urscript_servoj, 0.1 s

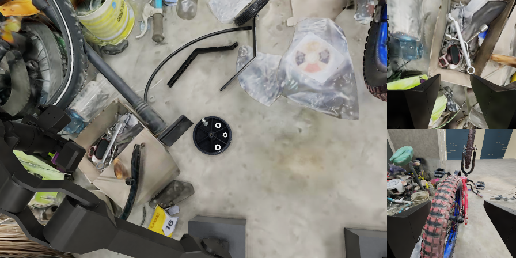R joints 0 67 89 -34 -1 1, 360 -187 548, 98 2 -21, 1 -100 -2, 86. L joints 57 133 122 -79 0 85, 243 572 171, 0 0 -100, -46 -89 0, 47. Camera 179 96 743, 18 24 -95, 4 -97 -23
servoj([0.0036, 1.1771, 1.5606, -0.5899, -0.0168, 0.0134]) # right
rq_move(1) # right
servoj([1.0014, 2.3226, 2.1279, -1.3719, 0.0032, 1.4857]) # left
rq_move(116) # left

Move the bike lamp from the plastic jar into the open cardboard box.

halt
